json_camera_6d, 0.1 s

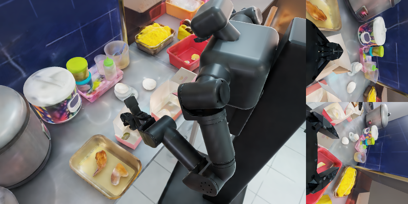R 234 -394 1385, -83 29 48, 9 -79 61, 103. L -152 74 1182, -53 -9 84, 75 -51 42, 0. Camera 1132, 0 -63 -78
{"right": {"position": [0.234, -0.394, 1.385], "rotation": [-0.555, -0.549, -0.625, 0.087, -0.785, 0.613], "gripper": 0.103}, "left": {"position": [-0.152, 0.074, 1.182], "rotation": [-0.396, -0.853, -0.340, 0.747, -0.515, 0.421], "gripper": 0.000}}

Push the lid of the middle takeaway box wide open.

{"right": {"position": [0.234, -0.394, 1.385], "rotation": [-0.555, -0.549, -0.625, 0.087, -0.785, 0.613], "gripper": 0.103}, "left": {"position": [-0.159, 0.069, 1.184], "rotation": [-0.397, -0.851, -0.344, 0.747, -0.517, 0.418], "gripper": 0.000}}
